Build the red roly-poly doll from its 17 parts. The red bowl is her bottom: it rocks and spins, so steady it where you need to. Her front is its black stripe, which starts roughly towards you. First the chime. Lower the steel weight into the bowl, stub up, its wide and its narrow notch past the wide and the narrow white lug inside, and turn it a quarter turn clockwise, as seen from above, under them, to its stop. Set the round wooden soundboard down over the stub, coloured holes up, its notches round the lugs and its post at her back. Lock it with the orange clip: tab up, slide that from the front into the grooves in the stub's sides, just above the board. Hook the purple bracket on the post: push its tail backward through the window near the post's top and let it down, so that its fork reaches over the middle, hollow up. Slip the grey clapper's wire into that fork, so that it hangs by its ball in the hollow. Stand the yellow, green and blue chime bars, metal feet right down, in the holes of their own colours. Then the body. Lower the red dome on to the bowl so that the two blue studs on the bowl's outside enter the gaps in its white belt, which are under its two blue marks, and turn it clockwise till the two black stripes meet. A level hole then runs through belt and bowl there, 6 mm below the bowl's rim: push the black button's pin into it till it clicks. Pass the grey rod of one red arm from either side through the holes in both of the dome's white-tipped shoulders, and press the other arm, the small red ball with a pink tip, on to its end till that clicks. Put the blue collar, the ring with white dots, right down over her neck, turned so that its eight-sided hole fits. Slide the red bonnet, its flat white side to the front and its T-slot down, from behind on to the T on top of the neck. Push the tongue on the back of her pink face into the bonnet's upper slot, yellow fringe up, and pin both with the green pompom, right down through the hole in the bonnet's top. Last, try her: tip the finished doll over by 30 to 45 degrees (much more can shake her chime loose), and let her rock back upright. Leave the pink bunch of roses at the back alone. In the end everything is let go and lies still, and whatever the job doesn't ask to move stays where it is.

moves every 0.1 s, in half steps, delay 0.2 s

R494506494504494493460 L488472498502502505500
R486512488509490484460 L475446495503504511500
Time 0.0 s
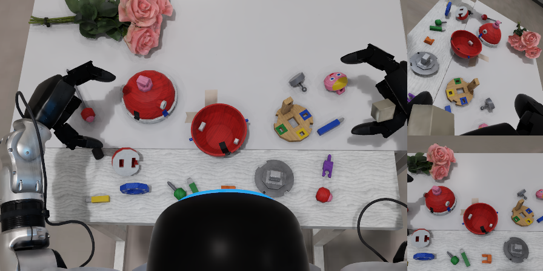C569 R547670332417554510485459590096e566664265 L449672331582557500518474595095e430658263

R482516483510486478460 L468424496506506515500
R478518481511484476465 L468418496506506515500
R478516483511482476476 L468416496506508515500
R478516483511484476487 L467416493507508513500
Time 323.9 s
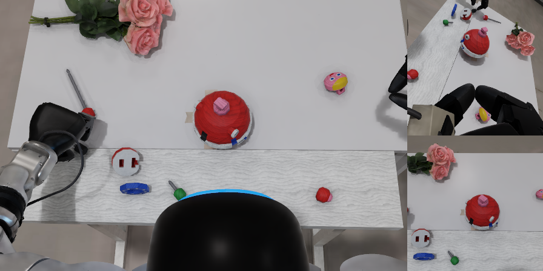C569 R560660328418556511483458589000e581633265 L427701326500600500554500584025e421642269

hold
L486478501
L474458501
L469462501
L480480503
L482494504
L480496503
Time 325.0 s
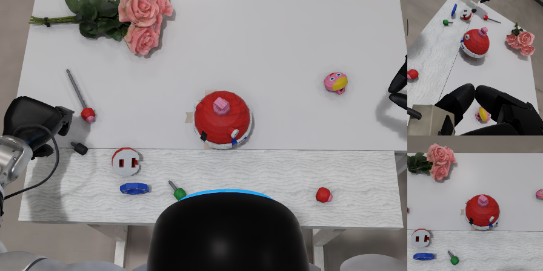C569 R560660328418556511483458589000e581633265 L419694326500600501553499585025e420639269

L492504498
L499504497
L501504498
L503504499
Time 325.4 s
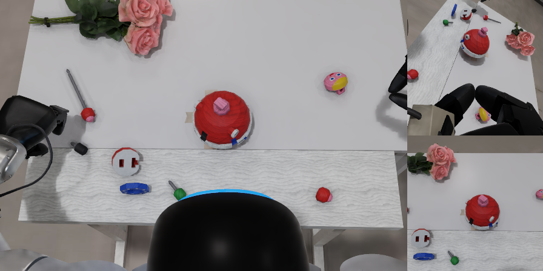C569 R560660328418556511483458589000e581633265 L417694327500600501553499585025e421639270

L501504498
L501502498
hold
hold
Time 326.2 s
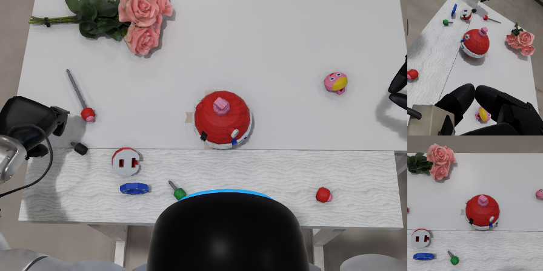C569 R560660328418556511483458589000e581633265 L417694326500600500554500584025e421639270

L517504498507502508507
L515500502509500509506
L510498503505500507505
L503496504504500505505
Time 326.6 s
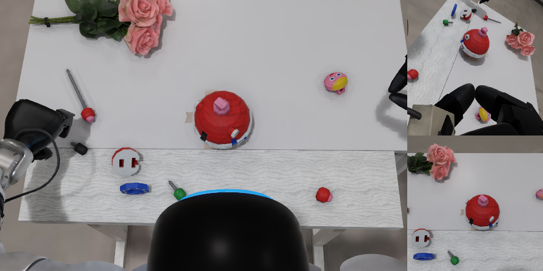C569 R560660328418556511483458589000e581633265 L419695326497600502555499583028e420639268

L496496503501498503505
L497496501
L497496501
L497496501
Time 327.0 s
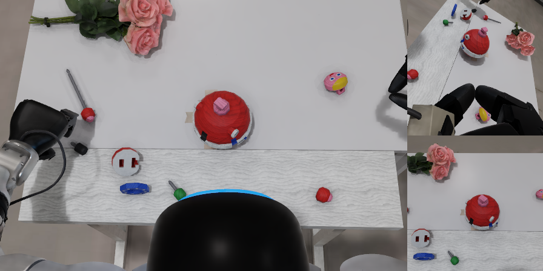C569 R560660328418556511483458589000e581633265 L420696326495600504555500583029e420639267

hold
hold
hold
hold
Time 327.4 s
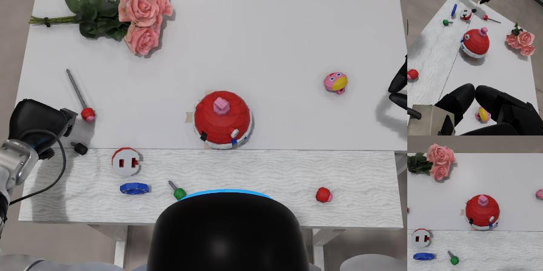C569 R560660328418556511483458589000e581633265 L420695326495600504555500584029e420639267

L520508497509500512500
L541514493518502526500
L551520494522502531500
L545520502521502528500
L537524500515502522500
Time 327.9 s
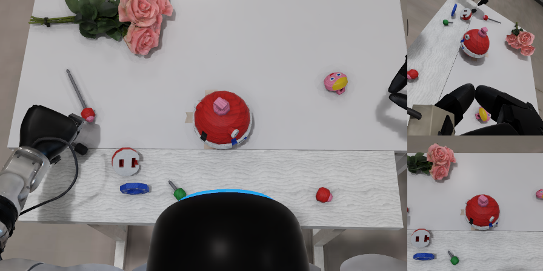C569 R560660328418556511483458589000e581633265 L424697324486599509555500584029e420640265

L522516498508502514500
L512518500506502510500
L506520501504502509500
L506524501504502509500
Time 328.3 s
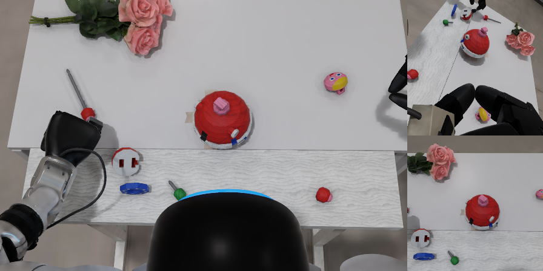C569 R560660328418556511483458589000e581633265 L429700325475595517554499584029e421644264

L503520502506502510500
L503514502503504506500
L503512502504504505500
L501514503503504504500
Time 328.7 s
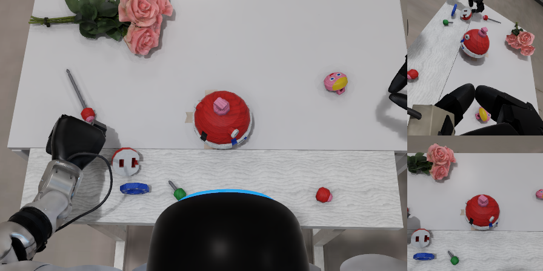C569 R560660328418556511483458589000e581633265 L429704325470594519554500584029e422647265

L503516504504502505500
L503514502
L506508501
L506504501
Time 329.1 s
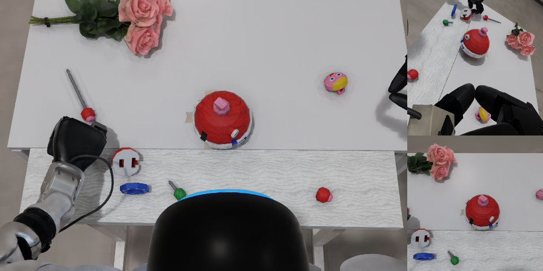C569 R560660328418556511483458589000e581633265 L428706325468592521554499584029e423649265

L507502499
L509502500
L507502499
L504502500
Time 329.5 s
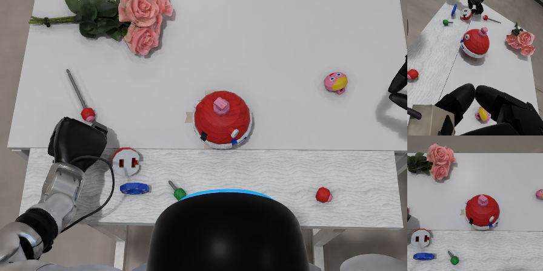C569 R560660328418556511483458589000e581633265 L428706325468592522554500584029e424649265

hold
hold
hold
hold
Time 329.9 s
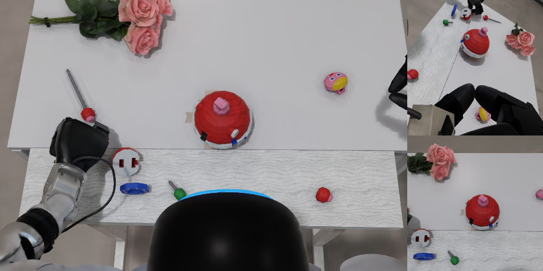C569 R560660328418556511483458589000e581633265 L429706325468592522555499583029e424650265

L500500500498500499488
L501502498498500499488
L501504498498500499479
L498504499497500501483
L498504499500500500484
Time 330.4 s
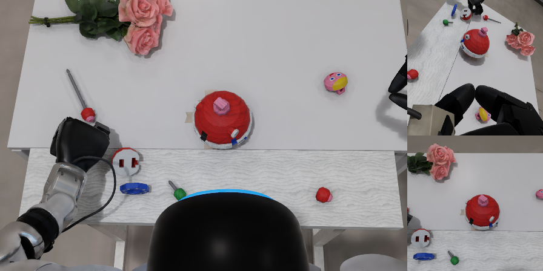C569 R560660328418556511483458589000e581633265 L429706326468592522556499583022e424650265

L499502497498500499488
L499502497498500499488
L499502497498500499488
hold
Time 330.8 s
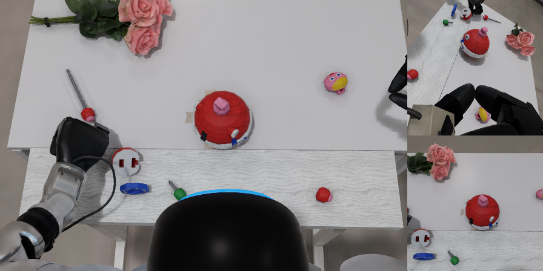C569 R560660328418556511483458589000e581633265 L429707326468592522556499583015e424650266

hold
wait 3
L501488498498514508490
L502474497497528517490
L510458499497538521490
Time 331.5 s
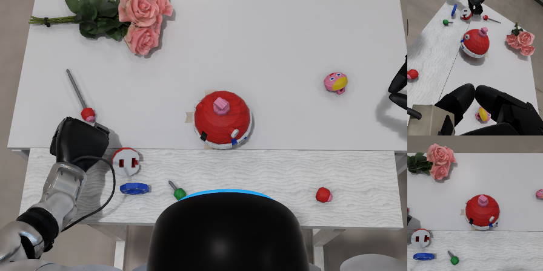C569 R560660328418556511483458589000e581633265 L429706326468592522556500583015e424649265

L520446502500542521490
L527440501500542521490
L536440497500544521490
L548442497500542521490
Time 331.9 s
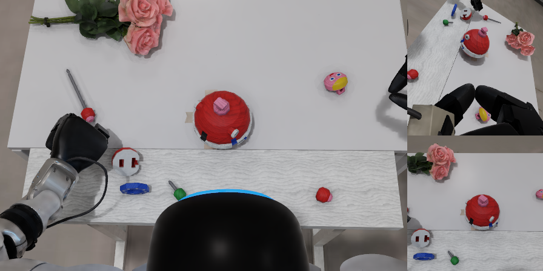C569 R560660328418556511483458589000e581633265 L429700325462589526571510570015e420642265

L554444494500542521490
L564450492500542521490
L569454491500544521490
L578460488499544522490
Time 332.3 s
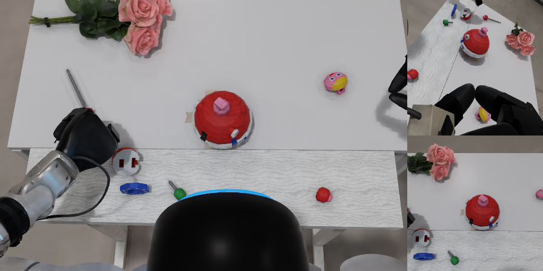C569 R560660328418556511483458589000e581633265 L436690323458584535584521550015e418634265

L579466487499542522490
L584476485497542521490
L584482485497542521490
L587494484498542520490
